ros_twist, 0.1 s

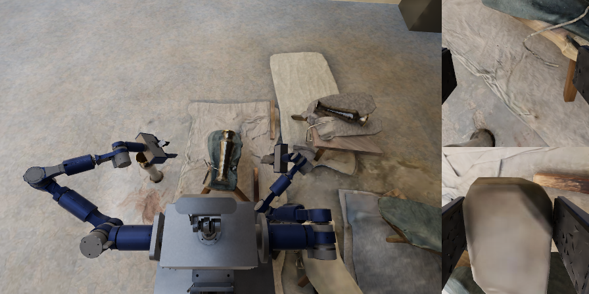R 491 -331 284, 41 15 -90, -91 6 -41, 50. L 457 230 476, 38 -49 -79, -83 -56 -5, 76. Camera -120 -44 1502, 50 1 -87, 0 -100 -1

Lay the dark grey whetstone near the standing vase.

right_twist: {linear: {x: 0.010, y: 0.016, z: 0.063}, angular: {x: 0.03, y: -0.11, z: -0.01}}
right_gripper: {position: 0.009}
left_twist: {linear: {x: 0.008, y: -0.053, z: 0.007}, angular: {x: 0.04, y: 0.03, z: -0.11}}
left_gripper: {position: 0.077}
